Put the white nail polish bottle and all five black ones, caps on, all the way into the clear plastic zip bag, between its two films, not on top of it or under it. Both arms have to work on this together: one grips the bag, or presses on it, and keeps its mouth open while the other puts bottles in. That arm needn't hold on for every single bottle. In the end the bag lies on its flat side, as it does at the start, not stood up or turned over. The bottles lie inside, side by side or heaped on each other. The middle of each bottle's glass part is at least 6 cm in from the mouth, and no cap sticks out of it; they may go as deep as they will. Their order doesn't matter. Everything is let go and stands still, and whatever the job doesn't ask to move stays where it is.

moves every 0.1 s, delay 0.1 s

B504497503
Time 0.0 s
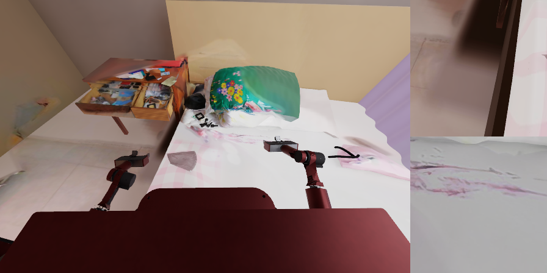C551 R608684389502564577600496501092e613651255 L393697371498566575600499503092e391654236 E500550

R503501500 L502501500 B508494508
R503501500 L501502500 B512492513
R502500500 B515489515
R502500500 B516489516
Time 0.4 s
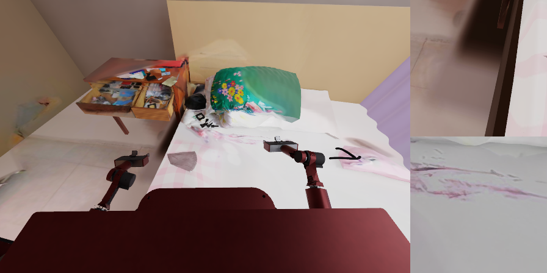C550 R611684394502564577600496501092e615651260 L395696376498566575600499503092e393654242 E500550

R502501500 B516488517
B516488517
B516488517
B516488517
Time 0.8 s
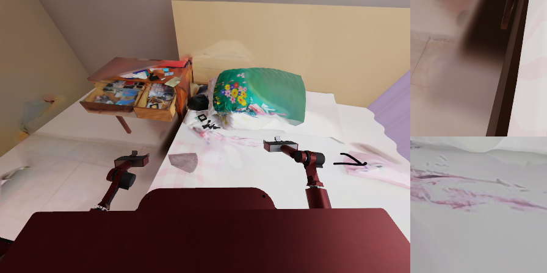C551 R611684386502564577600496501092e616651252 L396696367498566575600499503092e394654233 E500550

B516489517
B516489517
B516489518
B516488518
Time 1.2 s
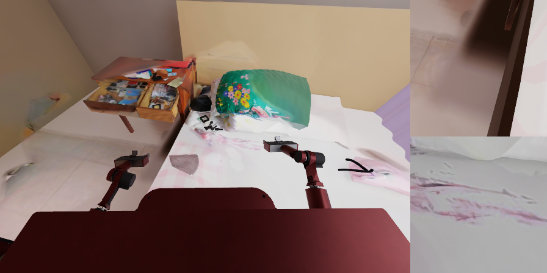C551 R609691390502564577600496501092e613658256 L394704372498566575600499503092e392661238 E500550

B516488517
B516488517
B516488517
B515488517
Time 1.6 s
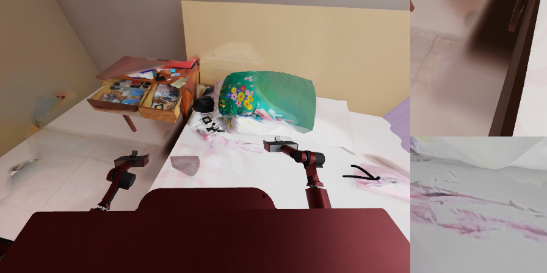C551 R608686390502564577600496501092e613653256 L393698372498566575600499503092e391656237 E500550

B515488518
B515488518
B516489517
B516489517
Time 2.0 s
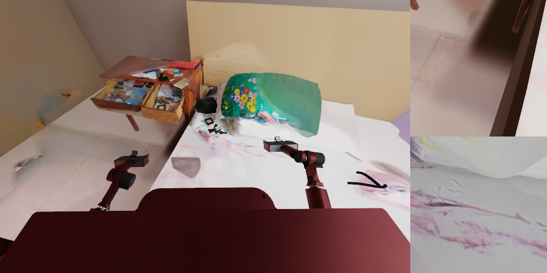C551 R606688389502564577600496501092e611656255 L391701371498566575600499503092e389659236 E500550

B516489517
B516488517
B516488518
B516488518
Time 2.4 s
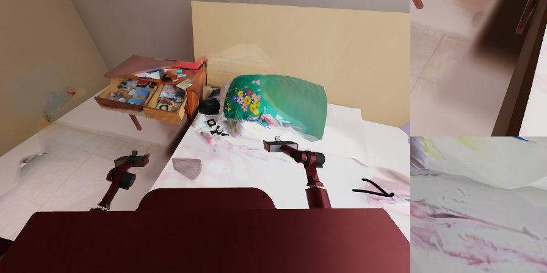C551 R611687391502564577600496501092e615654257 L395699373498566575600499503092e393657239 E500550

B516488517
B516488517
B515488517
B515488517
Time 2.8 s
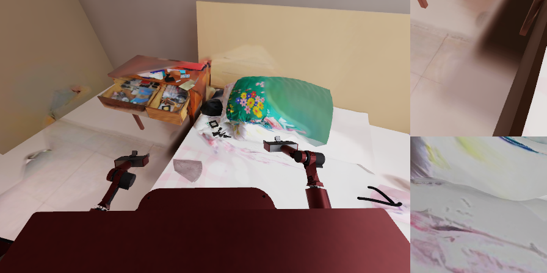C551 R606686392502564577600496501092e611653258 L391698373498566575600499503092e390656239 E500550

B515488518
B516488517
B516488518
B512491513
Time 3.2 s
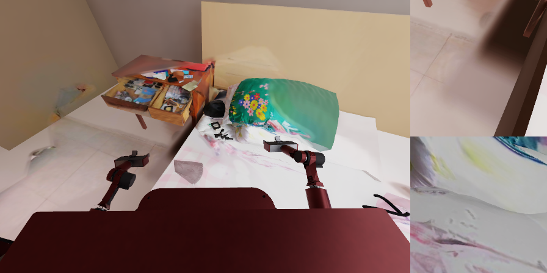C551 R610687391501564577600496502092e616655256 L395700371498566575600499504092e394657236 E500550

B508494508
B504497505
hold
hold
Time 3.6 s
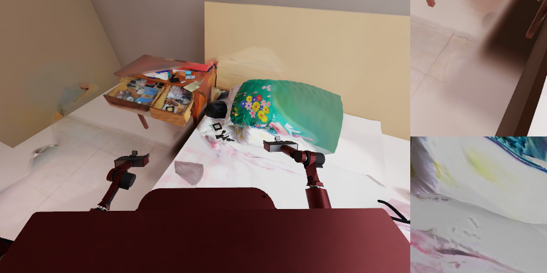C551 R605687391502564577600496501092e610654257 L390700372498566575600499503092e388657238 E500550

hold
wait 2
L504501501500501500500e500500502
L515503504498505500500e501500507
L529507507496510501500e501500515
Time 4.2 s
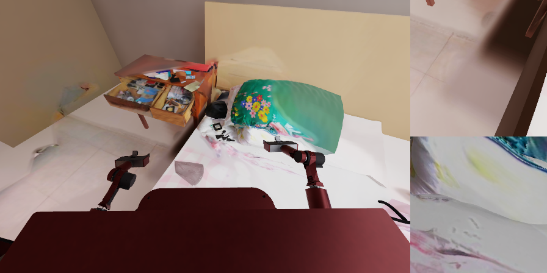C551 R605687391502564577600496501092e610654257 L391700373500566575600499501092e388657239 E500550

L542508510495514501500e501499522
L552509510495518501500e502498527
L562509510494522502500e502496533
L568508507494525503500e502494537
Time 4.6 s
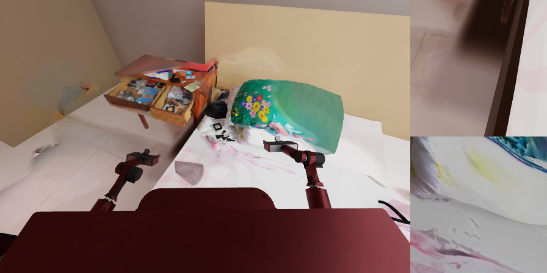C551 R605687391502564577600496501092e610654257 L411704377515572568597501477092e388656249 E500550

L572506503494529504500e503492540
L571503498495531505500e503489543
L569501492495533505500e503487543
L564499487496534505500e504484544
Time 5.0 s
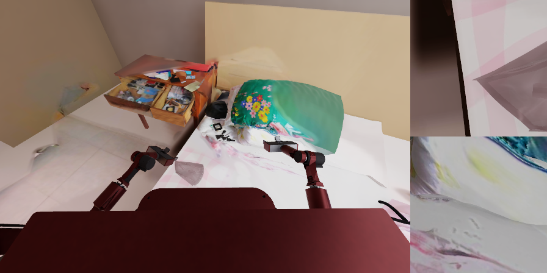C551 R605687391502564577600496501092e610654257 L442707377537579549577504436092e389652266 E500550

L557498483496534505500e504482543
L547497480497534505500e504480541
L539494479498533504500e504479539
L531493478498530504500e504479535
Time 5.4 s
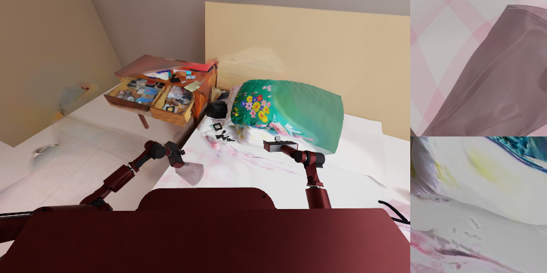C551 R605687391502564577600496501092e610654257 L465707369549585521534504406092e391645284 E500550

L522493480498528504500e504478533
L515493482498525503500e504479528
L509493485498520502500e503482523
L505494488499516501500e502485518
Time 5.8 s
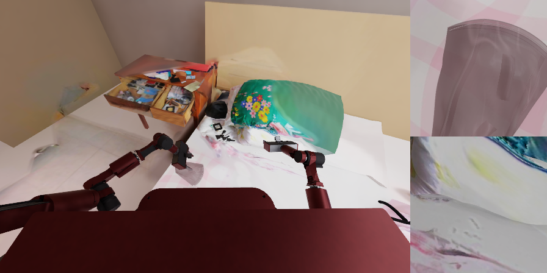C551 R605687391502564577600496501092e610654257 L474705360548588498494502400092e392636297 E500550

L503496492499512501500e501489513
L501498495500507501500e501493508
Le500498502
hold
